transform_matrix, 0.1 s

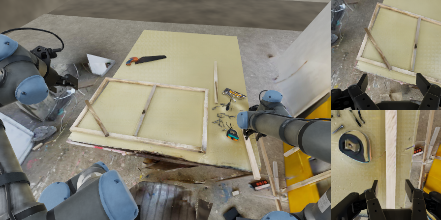R 482 -445 67, -5 -1 -100, 3 -100 1, 53. L 372 457 428, 49 0 -87, 20 -97 12, 87. Camera -177 -31 935, 68 8 -72, 12 -99 0
right matrix: 0.998 0.025 -0.049 0.482 0.024 -1.000 -0.013 -0.445 -0.050 0.012 -0.999 0.067; gripper: 0.053
left matrix: 0.846 0.202 0.494 0.372 0.234 -0.972 -0.002 0.457 0.479 0.117 -0.870 0.428; gripper: 0.087

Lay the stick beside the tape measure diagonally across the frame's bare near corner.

right matrix: 0.998 0.026 -0.052 0.481 0.025 -1.000 -0.013 -0.445 -0.052 0.012 -0.999 0.050; gripper: 0.052
left matrix: 0.846 0.203 0.494 0.371 0.235 -0.972 -0.003 0.457 0.480 0.118 -0.870 0.428; gripper: 0.088
